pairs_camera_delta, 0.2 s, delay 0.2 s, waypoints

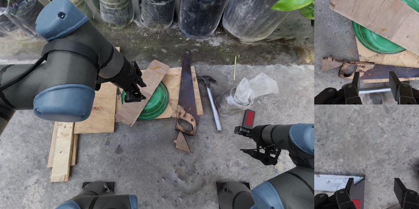R 399 137 628, 6 18 98, -94 -31 11, 60. L -53 -48 496, 35 29 89, 0 -95 31, 44. Camera 704, -1 -31 -95

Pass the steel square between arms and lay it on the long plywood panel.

R: position x=+52 y=-43 z=-21 rotation rx=+9.1 ry=+3.9 rz=+1.5 grip=-1 | L: position x=+0 y=+0 z=+0 rotation rx=-0.3 ry=+0.1 rz=-0.1 grip=-1
